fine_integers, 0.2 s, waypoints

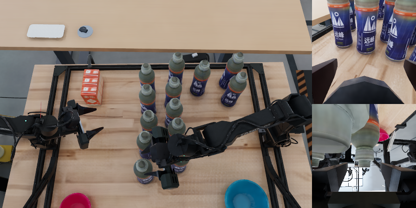R -133 44 234, -14 82 -56, -99 -16 0, 63. L 57 242 135, 38 -87 -31, -92 -40 -1, 80. Camera -293 4 1018, 42 1 -91, -1 -100 -1
-13263,4416,23420,-17842,15133,9511,6327,5691,24195,13538,17757,-11698,12982,7980

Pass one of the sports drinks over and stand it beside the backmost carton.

-13476,5293,22415,-17809,15151,9489,6178,5691,24198,13550,17752,-11692,12983,7980
